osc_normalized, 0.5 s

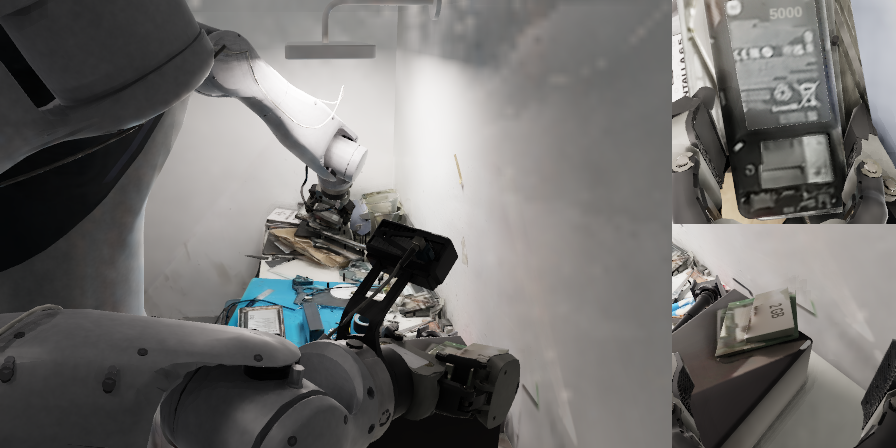R 254 -343 193, 94 25 -25, 26 -97 -1, 121. L 599 431 58, 30 63 -72, 61 -71 -36, 80. Camera -85 -668 483, 51 80 -33, 84 -54 0

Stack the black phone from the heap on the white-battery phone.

[0.000, 0.000, 0.000, 0.000, 0.000, 0.000, -1.00, 0.001, 0.001, 0.005, 0.000, 0.000, 0.000, -0.05]
